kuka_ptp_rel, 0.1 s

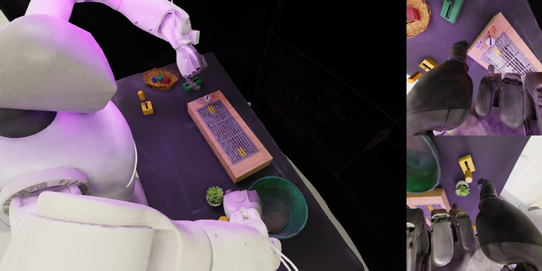R joints 162 -30 -114 111 -89 -45 30, 354 -331 215, 9 -6 -99, -66 -75 -2, 67, tips -59 -56 201, -55 -137 201, -26 -77 97, -6 -79 92, 12 -86 83. L joints 134 -29 -70 84 -126 -42 32, 505 213 204, 45 14 -88, -4 -98 -17, 66, tips -56 59 197, -54 140 198, -27 81 94, -5 83 90, 13 89 80. Camera 208 -429 891, 24 47 -85, 89 -46 0

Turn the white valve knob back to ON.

END
